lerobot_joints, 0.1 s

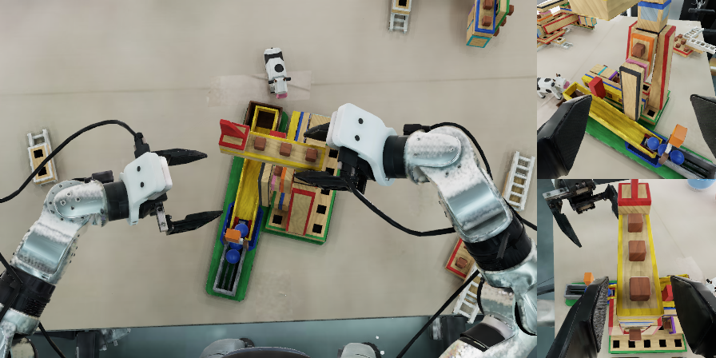R joints -79 -62 33 2 60 52 55, 323 -48 248, 22 84 -49, 97 -26 -2, 50. L joints -58 79 -45 -2 -71 14 -50, 306 81 193, 25 -92 -31, -96 -26 0, 78. Camera 78 5 928, 31 -1 -95, -2 -100 0
{"right_j1.pos": -78.6, "right_j2.pos": -62.4, "right_j3.pos": 33.1, "right_j4.pos": 2.2, "right_j5.pos": 59.6, "right_j6.pos": 52.0, "right_j7.pos": 55.3, "right_grip.pos": 61, "left_j1.pos": -57.9, "left_j2.pos": 79.1, "left_j3.pos": -45.2, "left_j4.pos": -2.4, "left_j5.pos": -70.5, "left_j6.pos": 13.7, "left_j7.pos": -50.1, "left_grip.pos": 95}

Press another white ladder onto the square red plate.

{"right_j1.pos": -78.7, "right_j2.pos": -62.3, "right_j3.pos": 33.1, "right_j4.pos": 2.2, "right_j5.pos": 59.6, "right_j6.pos": 51.8, "right_j7.pos": 55.3, "right_grip.pos": 68, "left_j1.pos": -57.9, "left_j2.pos": 79.1, "left_j3.pos": -45.2, "left_j4.pos": -2.4, "left_j5.pos": -70.5, "left_j6.pos": 13.7, "left_j7.pos": -50.1, "left_grip.pos": 95}
